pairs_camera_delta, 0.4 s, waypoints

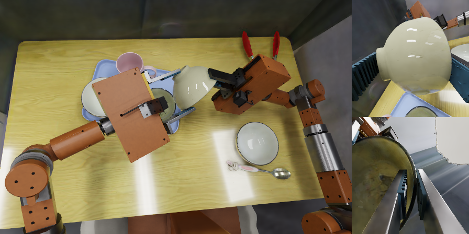R 75 -83 422, -85 -12 -51, 50 -51 -71, 10. L 11 -53 433, 83 -43 36, 38 90 19, 77. Camera 629, 7 -31 -95

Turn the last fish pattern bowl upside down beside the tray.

R: position x=+0 y=+0 z=+1 rotation rx=+0.1 ry=+0.1 rz=+0.1 grip=+23 | L: position x=+0 y=+1 z=+0 rotation rx=+0.1 ry=-0.1 rz=+0.2 grip=-41
